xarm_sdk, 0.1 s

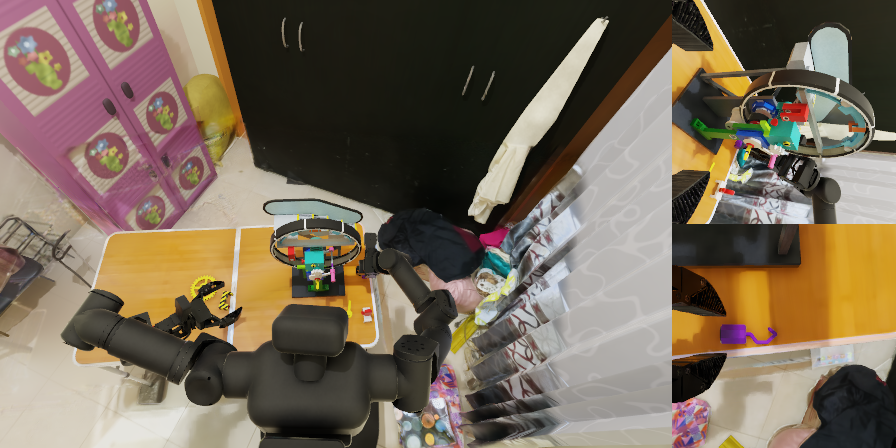R 505 -185 73, 26 0 -97, 0 -100 0, 37. L 301 282 325, 63 -73 -28, -76 -65 0, 105. Camera -142 -42 1521, 52 -1 -85, 2 -100 2
right.set_servo_cartesian([504.9, -184.9, 72.6, 179.8, -15.1, 0.1])
right.set_gripper_position(299)
left.set_servo_cartesian([300.8, 282.2, 325.3, -179.5, -73.9, -49.8])
left.set_gripper_position(850)

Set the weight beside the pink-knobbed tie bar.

right.set_servo_cartesian([513.9, -183.9, 41.8, 179.7, -14.9, 0.0])
right.set_gripper_position(298)
left.set_servo_cartesian([301.1, 282.4, 325.2, -179.5, -73.9, -49.8])
